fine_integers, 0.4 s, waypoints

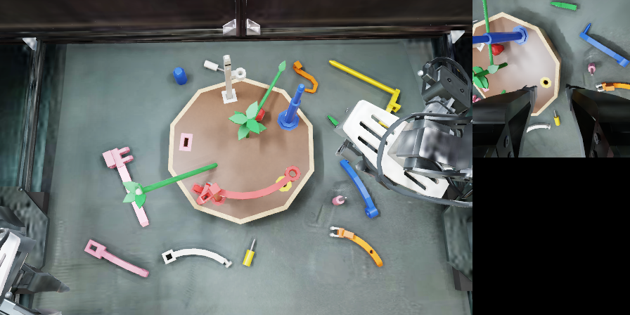R 115 -157 201, 20 20 -96, -54 -79 -28, 30. L -76 248 212, -20 -46 -87, 93 -37 -1, 24. Camera 2 5 718, 22 1 -98, -1 -100 -1
11490,-15704,20123,-27446,8648,-1900,2964,-7597,24817,21204,23108,15694,-6291,2373

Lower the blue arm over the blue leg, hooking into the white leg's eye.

8329,-19428,14654,-28837,970,-3170,2968,-7597,24816,21204,23103,15696,-6297,2440
